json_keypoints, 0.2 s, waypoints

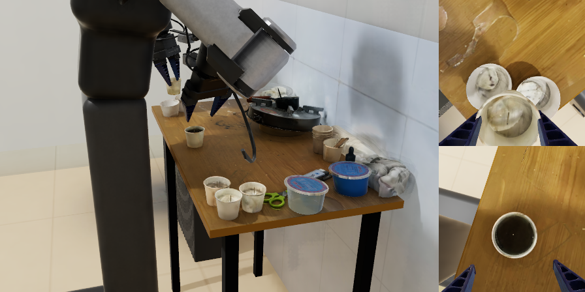R 161 39 96, -16 48 -86, 95 32 0, 72. L 158 371 103, 26 -23 -94, -66 -76 0, 52. Camera -120 -1130 512, 25 89 -39, 96 -28 0
{"right": {"points": [181.1, -17.7, 200.1, 117.7, 24.5, 96.6, 205.0, 54.4, 96.4]}, "left": {"points": [127.3, 397.8, 216.2, 134.5, 343.3, 103.6, 181.8, 397.8, 103.3]}}

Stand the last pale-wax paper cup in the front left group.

{"right": {"points": [176.9, 0.8, 199.5, 112.5, 41.7, 95.9, 199.8, 72.9, 95.5]}, "left": {"points": [109.6, 423.9, 215.4, 119.3, 372.5, 102.6, 161.6, 422.1, 102.5]}}
